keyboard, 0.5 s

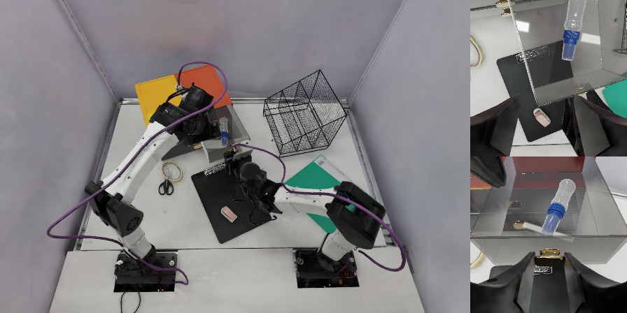R -11 768 492, -37 10 92, 93 0 37, 35. L -93 692 505, 10 81 58, 96 -24 17, 61. Camera 970, 0 85 53, 100 0 0

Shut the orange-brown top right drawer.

R> a16 r2 w35 x35 L> a12 f33 s58 k6 q6 l5
